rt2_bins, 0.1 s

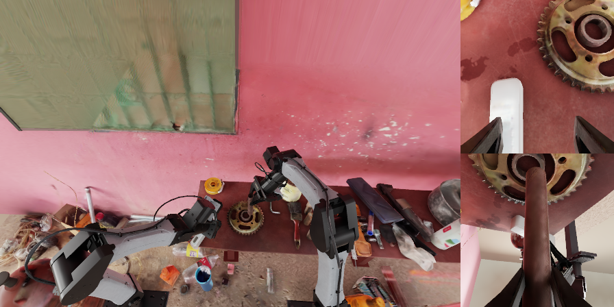R 332 -79 158, -19 56 -81, -92 -38 -5, 21. L 277 73 71, 51 -32 -80, -47 -88 5, 58. Camera -99 -27 870, 69 5 -72, 6 -100 -1

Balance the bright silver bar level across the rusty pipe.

0 129 128 126 128 128 128 234 126 132 128 126 126 128 96
